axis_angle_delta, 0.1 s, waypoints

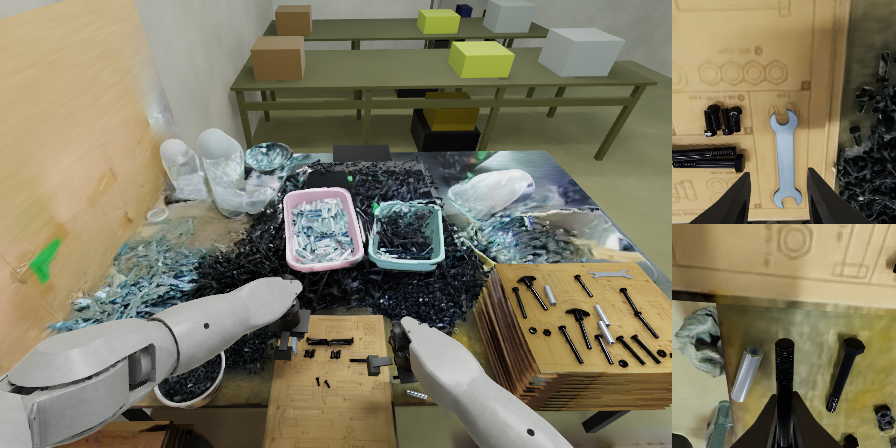R 535 -119 53, 2 -15 -99, 100 8 0, 9. L 631 194 66, 0 0 -100, 5 100 0, 34. Base. Camera 157 59 920, 74 2 -67, 1 -100 -1

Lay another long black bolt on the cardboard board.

right position: 0.9 4.4 -0.2; rotation: -0.24 0.09 -0.97 4.8; gripper: 0.1
left position: -0.1 -0.1 0.0; rotation: 0.34 0.73 -0.59 0.8; gripper: 3.6
base: -0.1 0.0 0.0
